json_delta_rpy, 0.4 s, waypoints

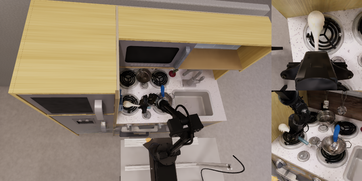R 251 91 144, 6 33 -94, 99 -15 1, 13. Camera -1 250 1005, 37 -14 -92, -5 -99 13

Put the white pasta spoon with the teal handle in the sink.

{"arm": {"position": {"x": -2.9, "y": -40.2, "z": 29.8}, "rotation": {"roll": -0.2, "pitch": 0.8, "yaw": 0.6}, "grip": 0.00}}
